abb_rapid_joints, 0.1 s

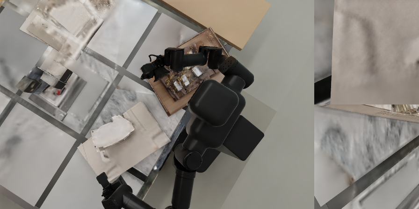R joints -16 -28 35 -121 -3 64 40, 443 -32 178, 35 62 -71, 90 -43 7, 0. L joints 77 65 60 -106 22 55 -54, 209 633 160, 11 -3 -99, -40 -92 -2, 0. Camera 203 180 1386, 5 -9 -99, -84 -54 1
T_ROB_R: MoveAbsJ [-16.3,-27.5,34.7,-120.8,-3.2,63.9,40.1], vmax, fine, tool0;
T_ROB_R: g_MoveTo 0.0;
T_ROB_L: MoveAbsJ [76.6,65.5,60.1,-106.3,22.1,55.0,-53.7], vmax, fine, tool0;
T_ROB_L: g_MoveTo 0.0;

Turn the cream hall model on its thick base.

T_ROB_R: MoveAbsJ [-19.0,-26.5,37.7,-118.0,-2.6,62.8,41.1], vmax, fine, tool0;
T_ROB_L: MoveAbsJ [76.9,68.1,58.9,-102.1,21.7,53.7,-54.6], vmax, fine, tool0;
